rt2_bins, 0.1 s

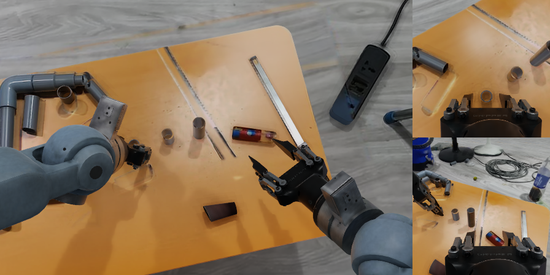R 384 -96 131, 65 45 -61, 57 -82 1, 48. L 435 133 17, 33 -15 -93, -42 -91 0, 48. Camera 130 11 1084, 28 -1 -96, -4 -100 0

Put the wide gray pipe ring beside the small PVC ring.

0 128 128 128 128 128 128 136 127 128 131 128 128 128 138
